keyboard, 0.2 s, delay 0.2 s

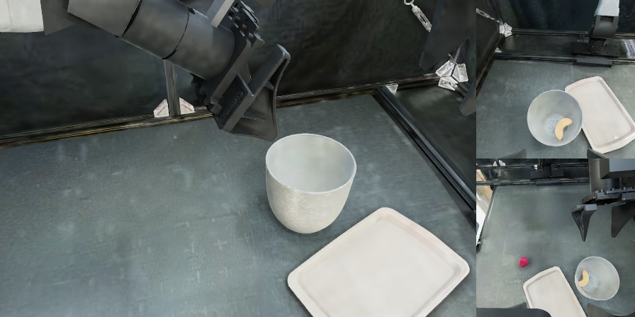R 200 231 373, -75 65 -13, -17 -1 98, 74. L 21 327 448, 76 60 25, 31 0 -95, 74. Camera 537, 0 66 75, 100 0 0

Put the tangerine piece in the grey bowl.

esc
